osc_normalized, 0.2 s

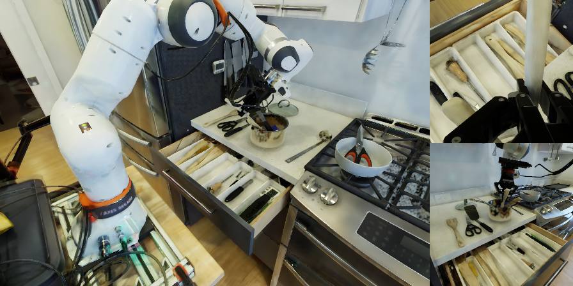R 582 67 173, -44 45 -78, 57 81 14, 16. Camera -39 -518 620, 51 64 -58, 77 -64 -3

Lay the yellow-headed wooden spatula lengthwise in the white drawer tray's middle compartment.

[-0.001, -0.002, 0.000, 0.000, 0.000, 0.000, 0.99]
